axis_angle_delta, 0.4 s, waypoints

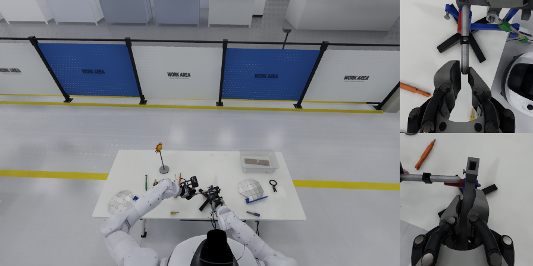R 468 -33 166, 82 31 -48, 35 -94 0, 19. L 472 93 165, 23 -65 -72, -95 -32 -2, 11. Camera -101 44 1323, 70 2 -71, 3 -100 0

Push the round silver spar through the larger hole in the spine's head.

right position: 0.0 0.0 0.0; gripper: 0.6
left position: 1.3 -0.2 0.4; rotation: 0.23 0.24 -0.94 5.6; gripper: 0.0
